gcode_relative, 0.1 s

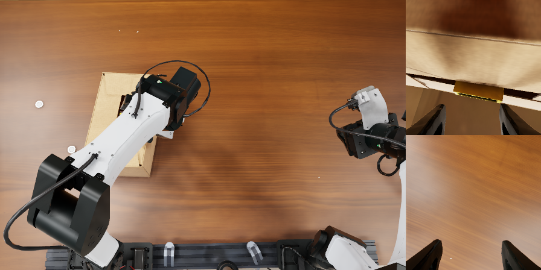R 269 -307 178, 46 18 -87, 35 -94 -1, 49. L 312 209 158, 25 64 -72, -97 18 -18, 45. Camera 32 32 908, 30 -1 -95, -2 -100 0

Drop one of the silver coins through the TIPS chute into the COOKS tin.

T1 G91 G1 X0.0 Y0.0 Z0.0 A0.0 B0.0 C0.0 S49.9
T2 G91 G1 X0.0 Y0.0 Z0.0 A0.0 B0.0 C0.0 S45.4
